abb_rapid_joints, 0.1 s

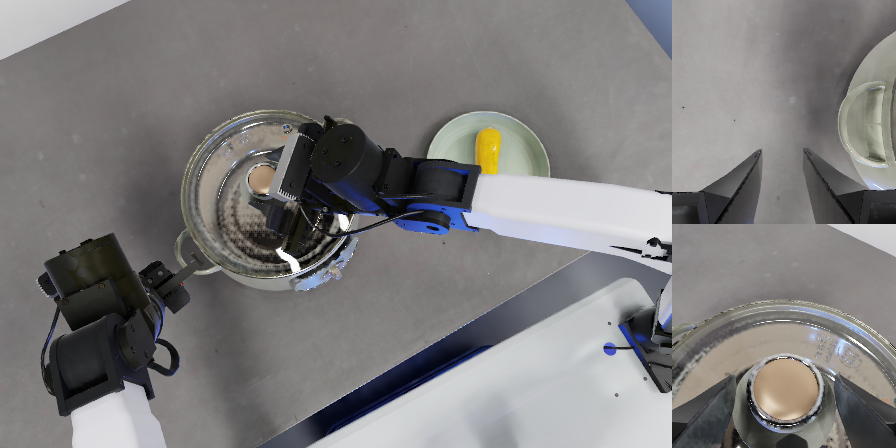R joints 47 113 91 -10 1 0, 406 114 185, 58 59 -57, 71 -70 0, 61. L joints -3 85 74 -56 -6 -15, 342 304 169, 35 8 -93, 23 -97 0, 25. Camera 184 124 809, 21 -10 -97, -45 -89 0
T_ROB_R: MoveAbsJ [46.9,113.4,91.3,-10.2,1.0,-0.5], vmax, fine, tool0;
T_ROB_R: g_MoveTo 61.3;
T_ROB_L: MoveAbsJ [-2.5,85.3,74.2,-56.1,-5.6,-14.5], vmax, fine, tool0;
T_ROB_L: g_MoveTo 25.1;

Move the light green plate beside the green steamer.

T_ROB_R: MoveAbsJ [46.8,111.5,90.2,-15.5,1.4,0.1], vmax, fine, tool0;
T_ROB_R: g_MoveTo 58.3;
T_ROB_L: g_MoveTo 25.2;
